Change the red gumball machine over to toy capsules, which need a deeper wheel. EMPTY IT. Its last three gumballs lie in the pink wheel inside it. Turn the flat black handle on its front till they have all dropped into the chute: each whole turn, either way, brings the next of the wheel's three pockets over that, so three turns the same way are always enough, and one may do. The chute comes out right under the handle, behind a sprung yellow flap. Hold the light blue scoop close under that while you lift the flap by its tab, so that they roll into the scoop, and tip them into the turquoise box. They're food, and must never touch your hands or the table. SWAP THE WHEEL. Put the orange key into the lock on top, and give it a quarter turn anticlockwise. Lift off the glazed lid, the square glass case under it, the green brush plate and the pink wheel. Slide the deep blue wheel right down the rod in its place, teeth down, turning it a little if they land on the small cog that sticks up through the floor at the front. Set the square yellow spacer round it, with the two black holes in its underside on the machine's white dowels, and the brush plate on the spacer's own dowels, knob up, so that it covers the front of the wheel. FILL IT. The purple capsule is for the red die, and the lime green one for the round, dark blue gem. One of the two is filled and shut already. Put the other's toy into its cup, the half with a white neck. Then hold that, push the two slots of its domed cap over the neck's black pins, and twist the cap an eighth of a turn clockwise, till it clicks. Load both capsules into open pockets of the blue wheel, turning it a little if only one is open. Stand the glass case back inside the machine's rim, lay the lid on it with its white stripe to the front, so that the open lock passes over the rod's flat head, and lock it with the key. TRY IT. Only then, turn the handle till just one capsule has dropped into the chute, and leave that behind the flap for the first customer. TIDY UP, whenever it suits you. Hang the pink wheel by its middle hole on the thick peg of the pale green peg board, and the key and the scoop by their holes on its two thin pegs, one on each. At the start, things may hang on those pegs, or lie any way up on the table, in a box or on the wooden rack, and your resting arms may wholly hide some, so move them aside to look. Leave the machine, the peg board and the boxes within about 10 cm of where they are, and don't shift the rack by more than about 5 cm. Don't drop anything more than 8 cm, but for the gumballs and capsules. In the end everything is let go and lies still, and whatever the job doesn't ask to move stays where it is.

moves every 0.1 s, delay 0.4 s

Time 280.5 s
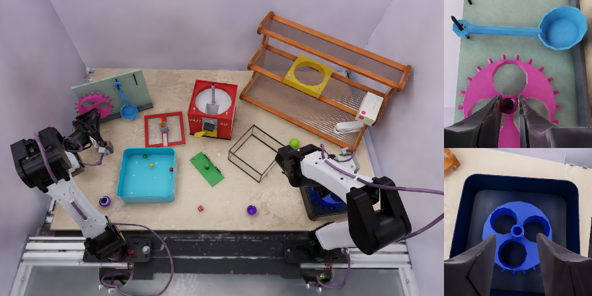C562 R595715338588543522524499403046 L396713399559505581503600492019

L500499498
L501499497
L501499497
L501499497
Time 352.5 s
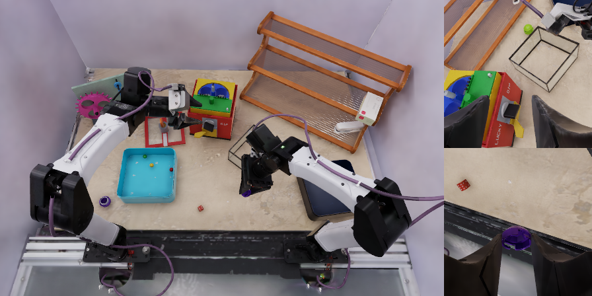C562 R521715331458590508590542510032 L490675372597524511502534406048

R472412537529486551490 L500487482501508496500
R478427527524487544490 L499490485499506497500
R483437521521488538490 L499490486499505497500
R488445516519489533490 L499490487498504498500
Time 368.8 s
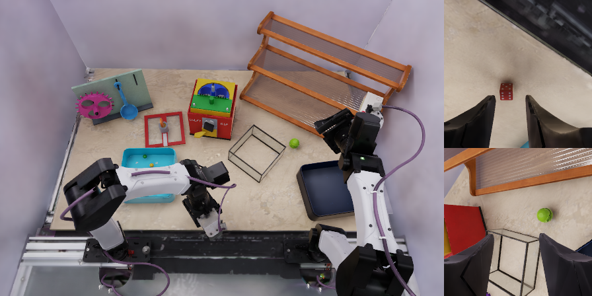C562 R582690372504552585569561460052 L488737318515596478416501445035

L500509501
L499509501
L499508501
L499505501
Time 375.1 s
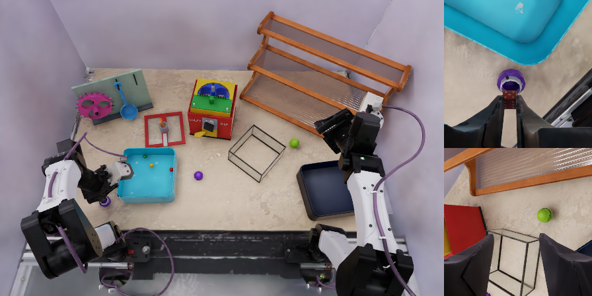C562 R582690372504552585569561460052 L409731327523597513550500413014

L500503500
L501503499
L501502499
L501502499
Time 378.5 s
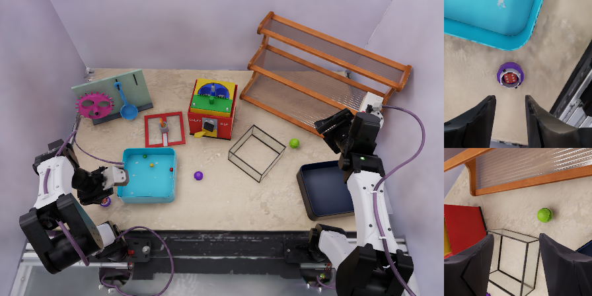C562 R582690372504552585569561460052 L408727326530595508529499404034

L499498501
hold
hold
hold
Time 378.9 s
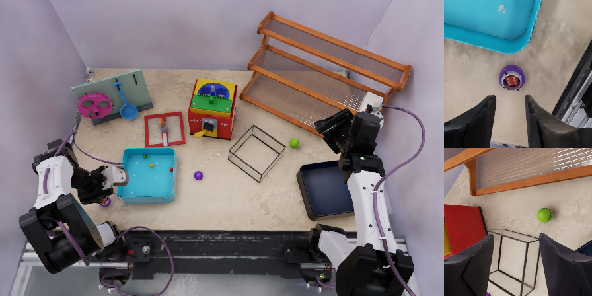C562 R582690372504552585569561460052 L409727327532594509527500404034

hold
L499501500500499500520
L499501500500499500520
L499501500500500500514
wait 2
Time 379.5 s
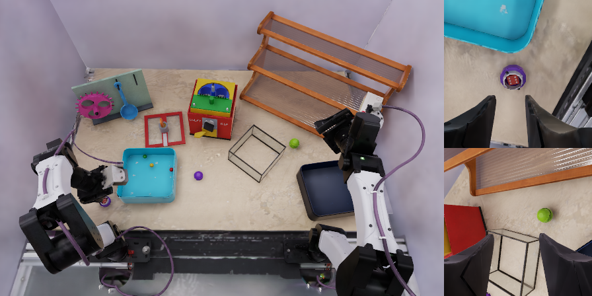C562 R582690372504552585569561460052 L409726327532594510528500404040

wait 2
L500510501
L501518501
L502524500
L503525498500499500500
L502522500
L501518502
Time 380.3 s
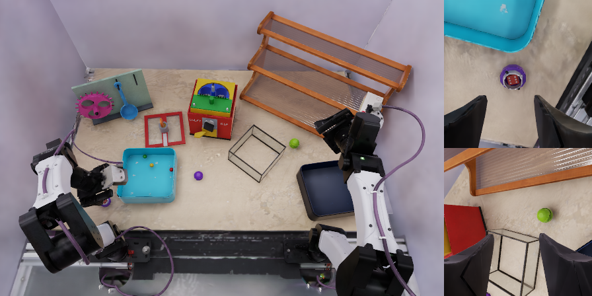C562 R582690372504552585569561460052 L409727328532594510528501404054

L502516502
L503515500
L503515499
L504515498
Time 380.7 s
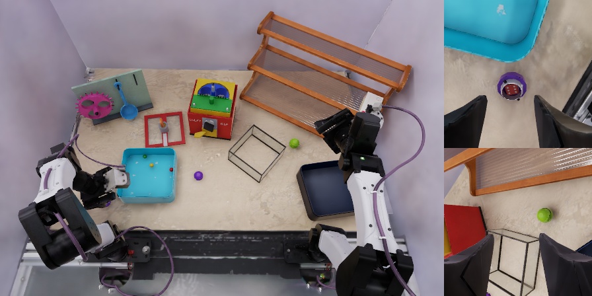C562 R582690372504552585569561460052 L409733327532594510528500404054

L504514498
L504510498
L503507498
L504506497
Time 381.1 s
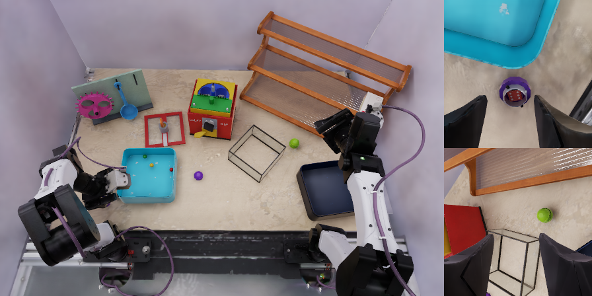C562 R582690372504552585569561460052 L409736328532594511528501404054

L505505497
L505505496
L504504496
L503503498
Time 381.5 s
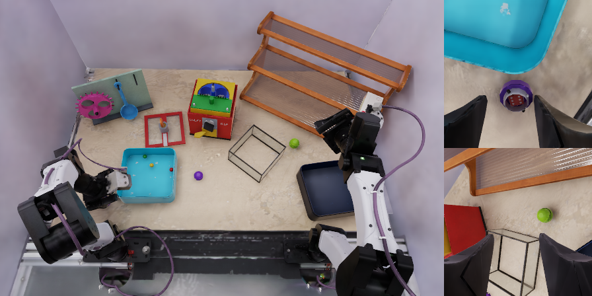C562 R582690372504552585569561460052 L408737328531594511528502404054

L502501500
hold
hold
hold
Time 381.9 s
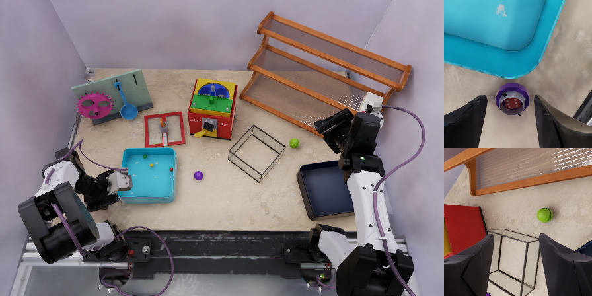C562 R582690372504552585569561460052 L409739327532594511529501404054

hold
L500500500500501500460
L500500500500501500460
L500500500500501500460
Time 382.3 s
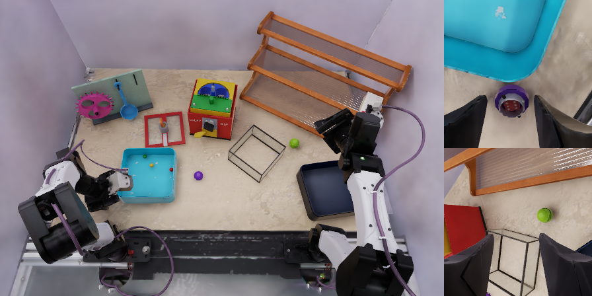C562 R582690372504552585569561460052 L409739327532594510529501404054

L500500500500501500466
L500500500500500500466
L500500500500501500466
R489490502508492497500 L504493493497501498490
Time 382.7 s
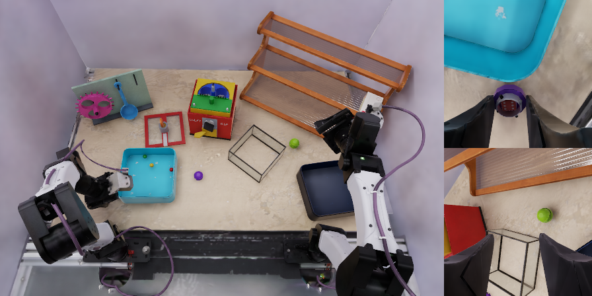C562 R582690372504552585569561460052 L409739327532594511529501404035

R478481504515484493500 L508487486494501496490
R459474499524474489500 L507473488495501496490
R444468495530466486500 L503460494497502498490
R434467490534461484500 L498444514496492494490
R432466488535460483500 L497437526491482489490
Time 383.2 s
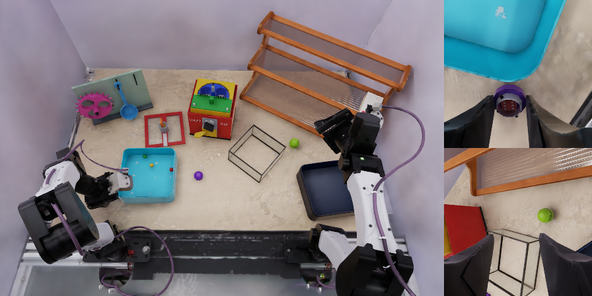C562 R581690372502549587570561464052 L410739326533594509529499404035

R433467487536460483500 L514437534487477484490
R432467486537459483500 L533441534484475481490
R433468484538459483500 L556445527483477480490
R433470482538459483500 L566446524483476479490
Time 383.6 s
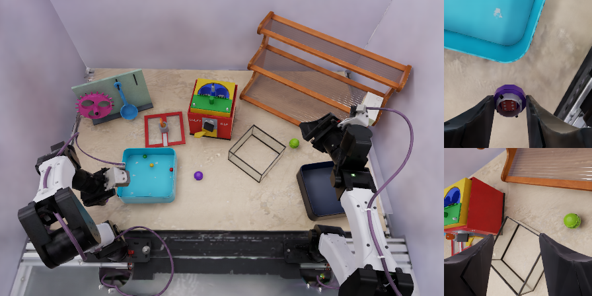C562 R567685370480529594581559499052 L410728328535593508531496405035

R434474480537460483500 L570450521483475479490
R435478479537460483500 L572452520483474479490
R438482480534462485500 L573454521483475479490
R440483481532463486500 L574454523484475480490
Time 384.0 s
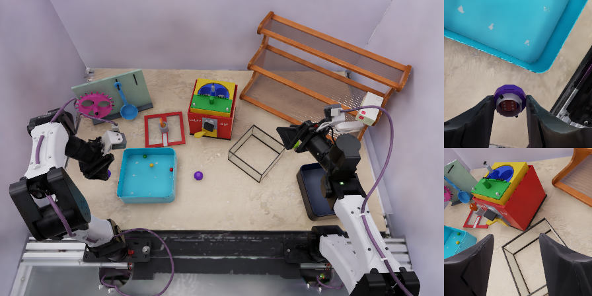C562 R547678366447506584579541547052 L417712342547588506545482413035

R448480486528468489500 L575455524484476480490
R455472489526473492500 L576455527486476480490
R469473493521481495500 L576454530488476480490
R478479496515487497500 L577454533489476480490
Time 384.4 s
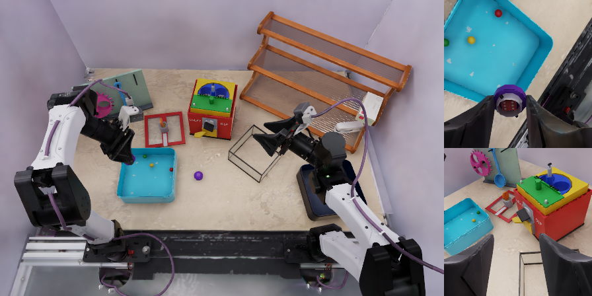C562 R526678360416497554553512584052 L441698350562578504556459428035

R488486498510493498500 L577452534490476479490
R492490499507496499500 L578451535491477479490
R495491500505497500500 L576452532492479480490
R495491500504498500500 L574452530494481480490
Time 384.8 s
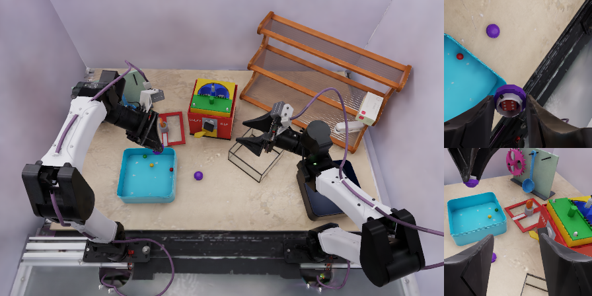C562 R514673358406494532533493594052 L464688354573569505560441446035

R495491500503498500500 L564457526496484483490
R495492500503498500500 L554462523498487485490
R496493501 L537470521501490490490
R498496501 L525476519504493493490
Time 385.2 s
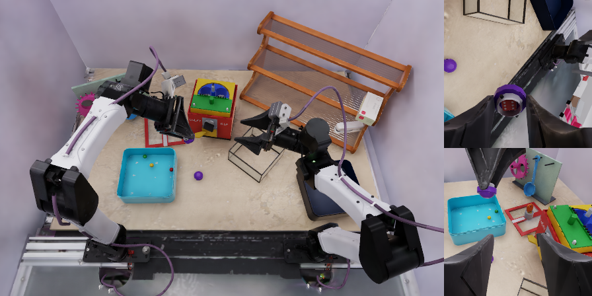C562 R514672358405494530531490595052 L484681358580560509558427463035

L514479518507494495490
L507481517508495496490
L504482516509496497490
L503483515509496498490
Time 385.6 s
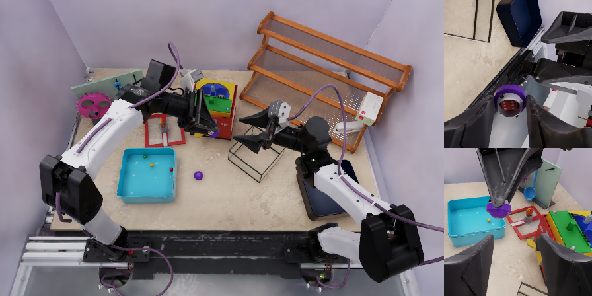C562 R513670358404493529529487595052 L501675360585551510552418476036

L503484515509497498490
L503484514509497498490
L503485513509498498490
L502491509506498499490
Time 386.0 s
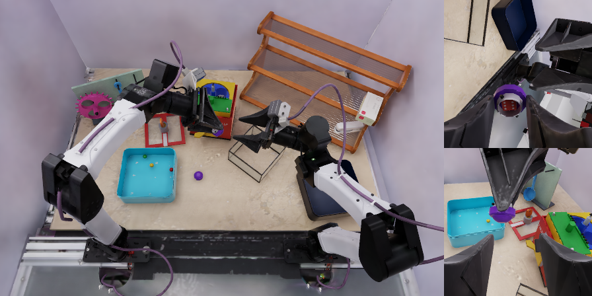C562 R513670358404493528529486595052 L502674360586550511552417478036

L500497504503499499490
hold
hold
L499501498
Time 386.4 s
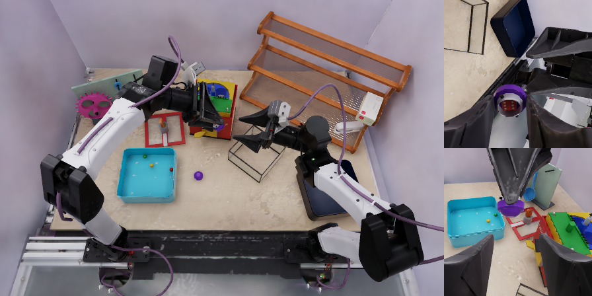C562 R513670358404493528529486595052 L502671363586548516551418474036

L499502498
L499502498
L499502498
L499502498
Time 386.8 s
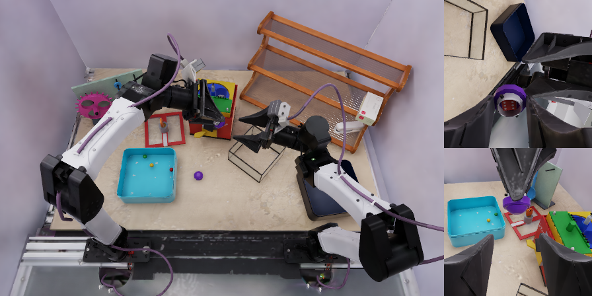C562 R513670358404493529529487595052 L503670364586547518550418472036

L499502498
L499502498
L499502498
L499502498
L499501498
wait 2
L500498499
L500498499
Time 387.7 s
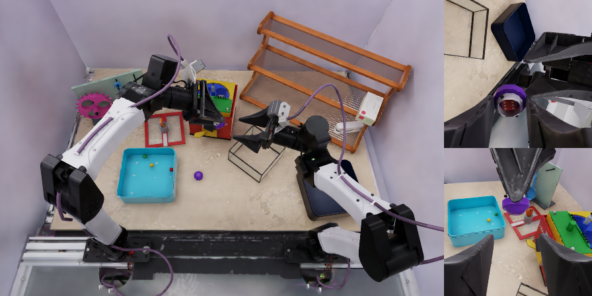C562 R513670358404493529529487595052 L503671364586548517551418473036

R490500502 L500498499
R483500505 L500498499
R478501506 L500498499
R483503511 L500498499
R488502512500504501500 L500498499
R491500512501505501500 L500498499
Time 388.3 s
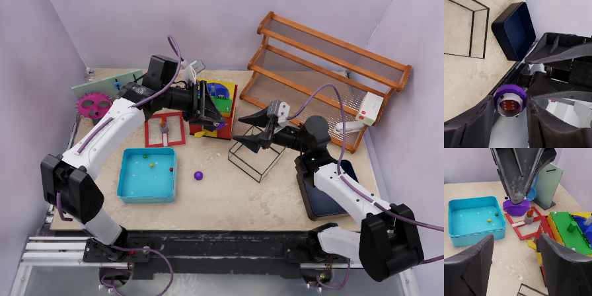C562 R511670357404493527528487595052 L503671364586548517551418473036

R492499511502504501500
R492497511502504501500
R492496510503503501500
R492496510503504501500
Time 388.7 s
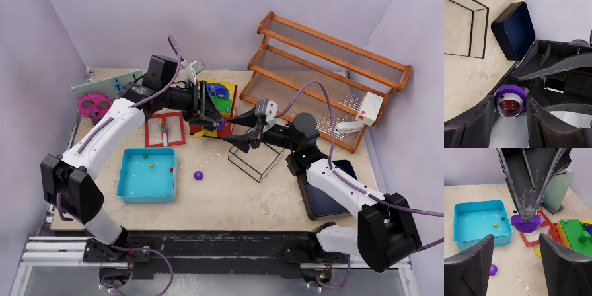C562 R505671358403494525525489596052 L503671364586548517551418473036

R494497509503504501500
R497498508503503501500
R499498507503503501500
R501498507503503501500
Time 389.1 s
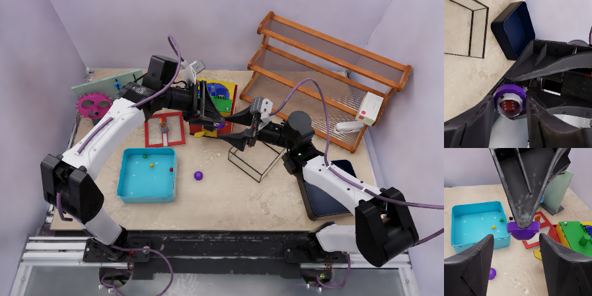C562 R502671359403494525526489596052 L503671364586548517551418473036

R500497506503503501500
R501497507503503501500
R501497505503502501500
R501498504
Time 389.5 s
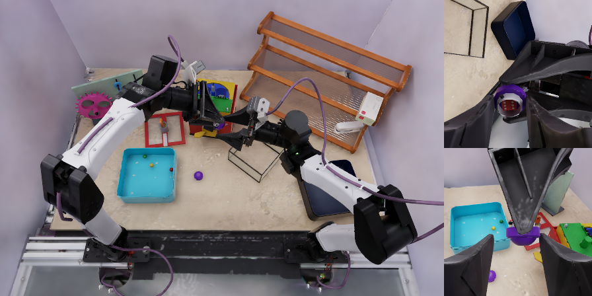C562 R501671359404494526526489596052 L503671364586548517551418473036

R500498502
hold
hold
hold
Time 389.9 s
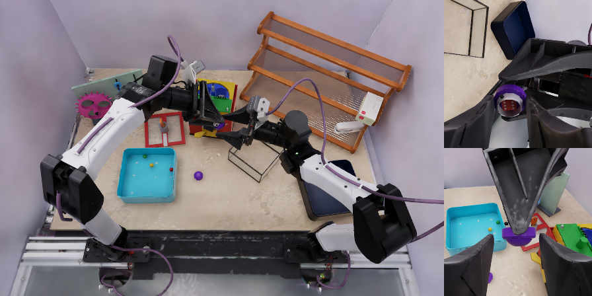C562 R501670361404493527528487595052 L503671364586548517551418473036

hold
R500499499
R500497499
R500497499
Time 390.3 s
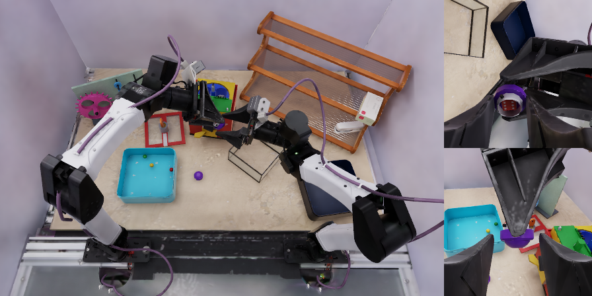C562 R501670361404492527528486595052 L503671364586548517551418473036

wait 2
R501502499
R501502499
R501502499
hold
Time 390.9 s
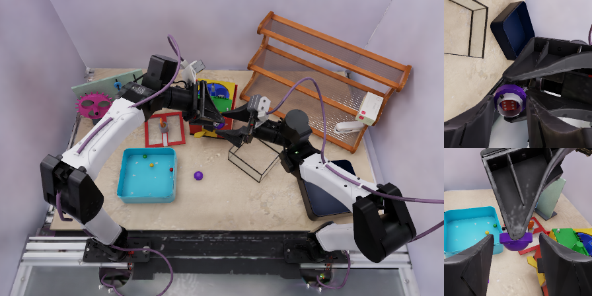C562 R501669361404491527528485595052 L503670364586548517550418473036

hold
hold
R501498499
R501498499
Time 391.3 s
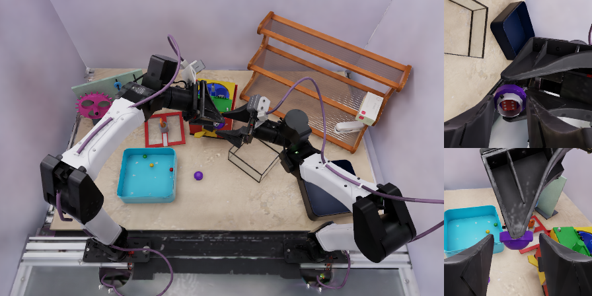C562 R501669361404493527528487595052 L503670364586548517550418473036

R500498499
R501498499
hold
hold
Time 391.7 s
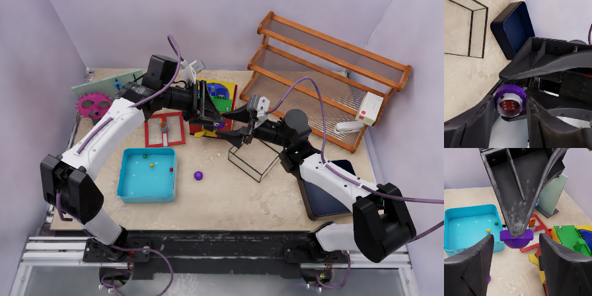C562 R501670361404493528528487595052 L503670364586548517550418473036

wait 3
R500500500500501500460
R500500500500501500460
R500500500500501500460
R500500499500500500465
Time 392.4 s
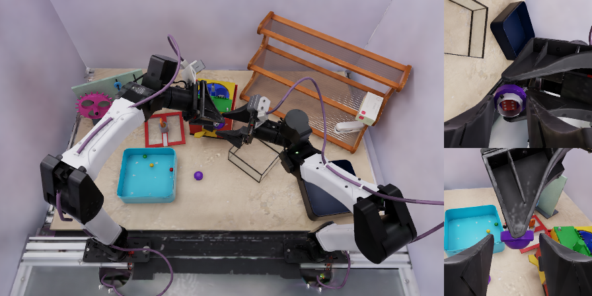C562 R501669361404493527528487595052 L503670364586548517550418473036

R500500499499500500465
R500500499499500500465
R500501500
R500501500
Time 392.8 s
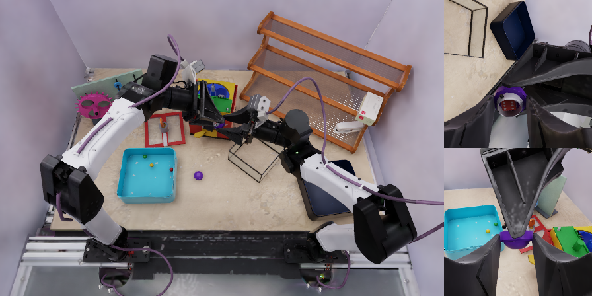C562 R501669361404493528528486595035 L503670364586548517550418473036

hold
hold
L500501500500500501519
L500501500500500501519
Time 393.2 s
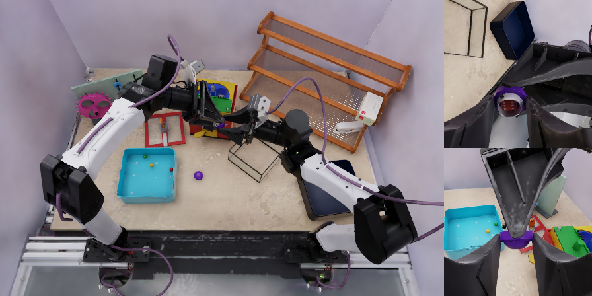C562 R501669361404493528529487595035 L503670364586547517550418473036

L500501500500500501518
L499502501
L499503500
L499503500
L500503501
R507501505498502499490 L491501494498502501500
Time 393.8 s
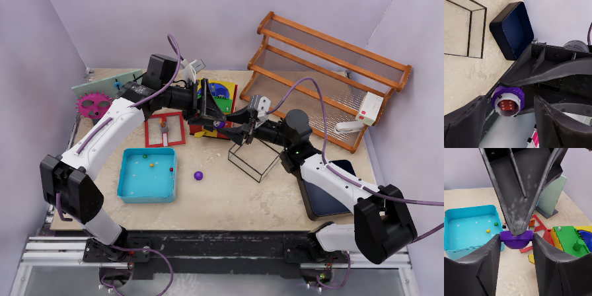C562 R501669361404493528529487595035 L503670364587547517550418472053

R515501511497505498490 L483500487497504502500
R533493524497511499490 L467496485498503504500
R547483534498516499490 L452489486501502506500
R555473540500518500490 L454506492505505516500
